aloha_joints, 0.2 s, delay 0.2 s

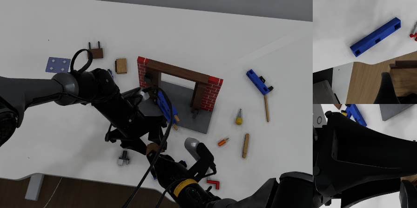R joints 71 111 -27 33 -47 70, 199 12 117, 59 56 -58, -26 -55 -79, 7. L joints -31 114 -57 -52 46 1, 225 20 118, -25 -55 -80, 20 -83 51, 47. Camera 5 -17 886, 39 5 -92, 13 -99 0
[-0.536, 1.990, -0.995, -0.904, 0.795, 0.026, 0.47, 1.237, 1.946, -0.476, 0.568, -0.826, 1.214, 0.07]

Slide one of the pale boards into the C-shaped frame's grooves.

[-0.536, 1.988, -0.988, -0.922, 0.796, 0.044, 0.58, 1.237, 1.946, -0.480, 0.569, -0.821, 1.227, 0.00]
